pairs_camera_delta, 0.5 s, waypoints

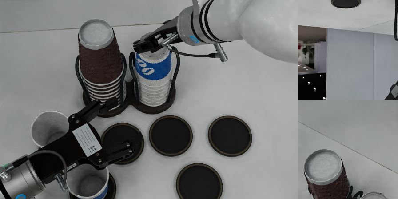R 11 -113 695, -39 -5 92, 77 -56 30, 63. L -42 34 586, 84 -48 25, -54 -74 39, 63. Camera 782, 0 -47 -88

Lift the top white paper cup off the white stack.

R: position x=-1 y=+11 z=+22 grip=+1 | L: position x=-1 y=+0 z=+0 rotation rx=+0.0 ry=+0.0 rz=-0.1 grip=+1
